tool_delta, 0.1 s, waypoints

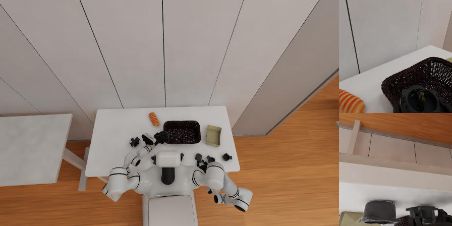R 247 1420 400, -24 50 84, -96 3 -29, 37. L -46 1275 562, 53 47 71, 80 0 -60, 54. Camera 1444, 0 86 51, 100 0 0

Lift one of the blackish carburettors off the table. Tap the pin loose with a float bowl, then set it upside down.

R482497476498503485501 L500500500500500500459
